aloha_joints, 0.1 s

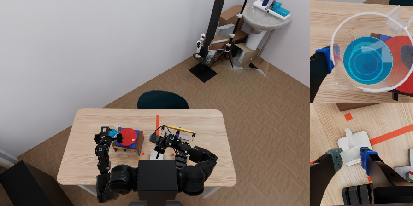R joints 47 36 -69 99 48 12 -53, 259 3 161, 16 41 -90, 94 -34 1, 27. L joints 2 -26 -20 103 -33 -10 48, 329 282 218, 81 1 -59, 3 -100 2, 88. Camera -180 -2 1279, 57 1 -82, 1 -100 -1
[0.039, -0.453, -0.343, 1.799, -0.574, -0.167, 0.831, 0.92, 0.823, 0.627, -1.197, 1.733, 0.830, 0.211, -0.928, 0.28]

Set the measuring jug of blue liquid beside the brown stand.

[0.047, -0.520, -0.424, 1.697, -0.640, -0.273, 0.787, 0.76, 0.797, 0.631, -1.171, 1.768, 0.811, 0.083, -0.934, 0.13]
